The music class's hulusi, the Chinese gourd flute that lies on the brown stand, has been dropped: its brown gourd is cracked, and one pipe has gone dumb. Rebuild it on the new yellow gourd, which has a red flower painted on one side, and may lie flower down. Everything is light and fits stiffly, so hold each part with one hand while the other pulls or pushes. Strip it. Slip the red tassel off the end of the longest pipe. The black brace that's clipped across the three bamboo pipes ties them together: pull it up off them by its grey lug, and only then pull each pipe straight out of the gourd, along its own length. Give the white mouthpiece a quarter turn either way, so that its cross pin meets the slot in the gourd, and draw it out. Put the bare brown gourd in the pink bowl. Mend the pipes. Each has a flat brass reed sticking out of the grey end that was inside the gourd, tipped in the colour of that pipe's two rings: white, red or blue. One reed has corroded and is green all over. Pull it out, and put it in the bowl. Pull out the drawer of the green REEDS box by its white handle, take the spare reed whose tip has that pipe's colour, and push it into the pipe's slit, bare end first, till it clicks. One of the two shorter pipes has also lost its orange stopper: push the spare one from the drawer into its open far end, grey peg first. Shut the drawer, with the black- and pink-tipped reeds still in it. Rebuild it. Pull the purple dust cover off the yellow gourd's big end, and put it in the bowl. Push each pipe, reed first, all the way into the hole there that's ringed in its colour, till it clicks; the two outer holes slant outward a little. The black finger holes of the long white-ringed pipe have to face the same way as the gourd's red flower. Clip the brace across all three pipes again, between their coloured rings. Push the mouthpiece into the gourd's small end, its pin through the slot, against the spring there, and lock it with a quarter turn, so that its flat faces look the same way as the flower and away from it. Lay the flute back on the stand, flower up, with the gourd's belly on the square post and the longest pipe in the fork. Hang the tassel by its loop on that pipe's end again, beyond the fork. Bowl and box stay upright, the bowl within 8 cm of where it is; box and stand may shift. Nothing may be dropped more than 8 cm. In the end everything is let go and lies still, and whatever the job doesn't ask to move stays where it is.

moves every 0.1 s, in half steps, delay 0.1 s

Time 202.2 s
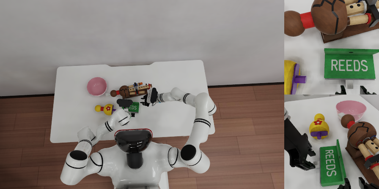C573 R495807337437577511514497599023e573703303 L474815314503597525600499492035e426742267

R489506493496490498500 L493498505
R490504495496492498500
R494502497e498512498
Re507510495 Le490484525
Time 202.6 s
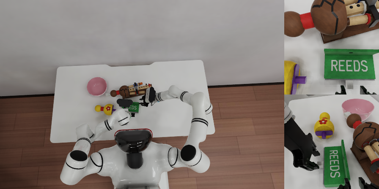C573 R493808335438578505508500600023e569704304 L474815315502597525600500491035e424740271

Le490484523
hold
hold
hold
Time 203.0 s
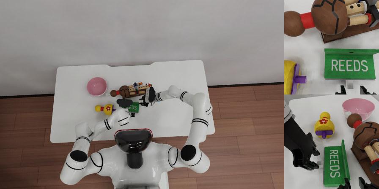C573 R493808335438578505508500600023e570705303 L473815315502597525600500491035e423739273

hold
hold
hold
hold
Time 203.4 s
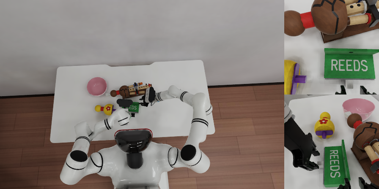C573 R493808335438578505508500600023e570705303 L474815315502597525600500491035e422738273

hold
R488514495 L500520500
R477528492500504500500 L500538502500502502500
R471536493 L498548504
R474538500 L501546506e502490516
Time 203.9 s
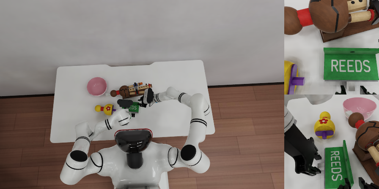C573 R490811334438578506509500600023e568708303 L474819315502597526600500491035e423739273

R486522503 L500528504e496488518
R496504500e501516492 L493508505
R502500502500500500487e507510493 L496502502500500500465
R498498500500498500487 L498502500500500500465
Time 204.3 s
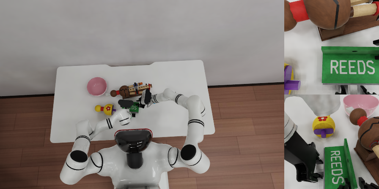C573 R487815334438578506510500600020e565713302 L474824316502597525600500490028e423737275

R498500500500500500492 L498502498498500500479
L498502498498500500487
L500500498500498500487
L500500500500498500487
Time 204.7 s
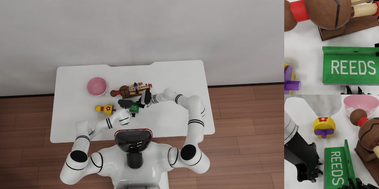C573 R487815334438578506510500600010e565713302 L474824316502597525600500491013e423737275

hold
L500500484
L497500468
L496500459
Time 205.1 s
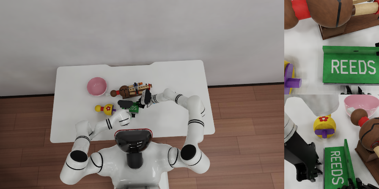C573 R487815334438578505509500600010e565713302 L474824314502597525600500491013e422738274

R502498504 L498500460e484496500
R502498504e509514491 L497500464e485492507
Re511518489 L497500470
L496500476
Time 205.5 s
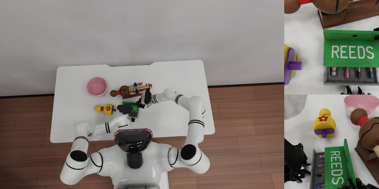C573 R487815334438578506509500600010e566714301 L473824307502597525600500491013e420738273

L497500486
L497500488
L497500486e495490514
L498500484e495488516
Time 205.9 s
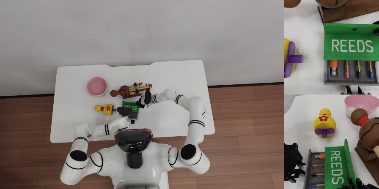C573 R487815334438578506509500600010e566715301 L473824304502597525600500492013e419738272

Re505514490 L496500484
Re505516490 L498500484
L497500490
L499500494
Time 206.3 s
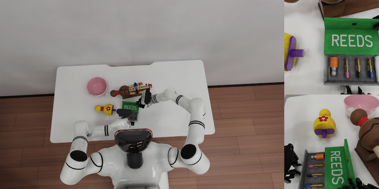C573 R487815334438578506509500600010e567716299 L472824301502597525600500491013e418737273

L500500496e499494508
L500500496e499494508
hold
L500502496
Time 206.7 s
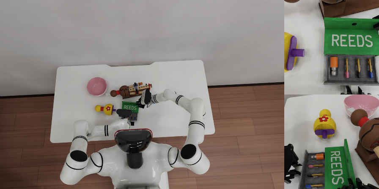C573 R487815334438578505509501600010e567717299 L472824301502597525600500491013e418737274

hold
hold
hold
hold
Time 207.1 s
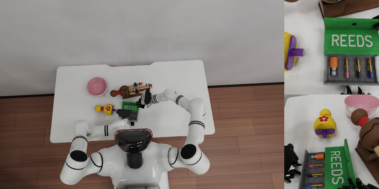C573 R487815334438578505509501600010e567717299 L472824301502597525600500491013e418737274

R500500502500500500513 L500500498500500500516
R500500502500500500513 L500500498500500500516
R500502498500498500508 L500500500500500500513
R497502488 L499498508
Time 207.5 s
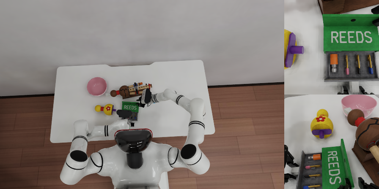C573 R488815336438578507510499599021e567717299 L472824300502597524600500491027e418737274

R497502490 L499498508
R499500492 L499498506
R499500494 L500498504
hold
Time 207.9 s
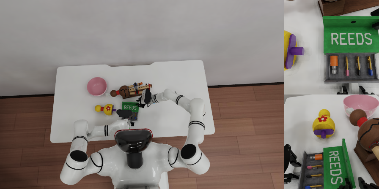C573 R487815335438578506509500600022e567717299 L472824300502597525600500491028e418737274

hold
R516480498 L499474494
R532460497 L499450488
R539454508498510496500 L498446502504510504500
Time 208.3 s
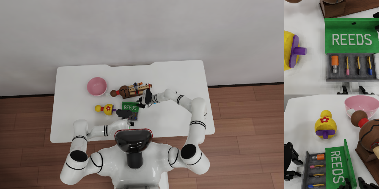C573 R489812334438578505509501600022e569714300 L472821300502597525600501491028e417736275

R537458514495520491500 L493454515507518509500
R526466519495524487500 L487468531511526511500
R520474522494528483500 L486480539513530513500e497466536
R516476524494530483500e478434524 L484484543513530515500e501466536
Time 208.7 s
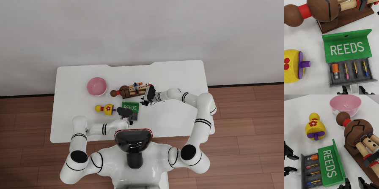C573 R496805337445583511527505596022e573701303 L470812304499595531597508477028e417732280

R515476528495530486500e476444518 L486484543512530517500
R514478527499526488508 L484486543512528517520
R514478527497530488508 L482486543512530517520
R514478527497528488505 L482484544512528519512
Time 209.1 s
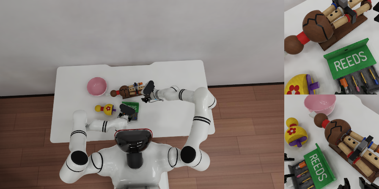C573 R499801342457589519552507585027e568690307 L467809313496592540588522458041e418726286

R514478527497528486500 L484484545512528519500
R515480530499532488500 L484486545510528519500
R511480529499530490500 L482486544510528521500e499490508
R512482527499530490500 L482486543512526521500e500496504
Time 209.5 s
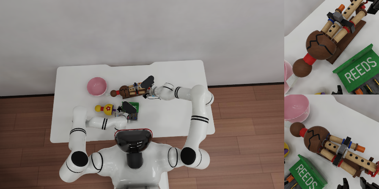C573 R503797348471592525572504569029e563684308 L463806322492587549573538443048e418721290

R513482531501534490500 L482486541510522521500
R513484531503532488500e480506504 L480486542510526523500
R513484531503532490500e482516504 L482484546510526523500
R511486533503534494500 L482486544510524525500e500498500
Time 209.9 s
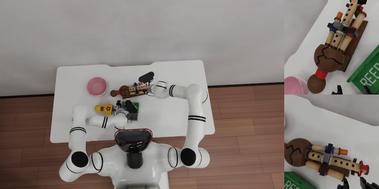C573 R506793354485594531588498548029e557683309 L460803331489582557554553434048e419719292

R513488535503534492500 L484486543510524523500e496506496
R506492525503520494500 L490494521505512513500
R502496516502514498500e500528500 L492494519503510510500
R507496515502516498500e506534501 L492494523505512514500
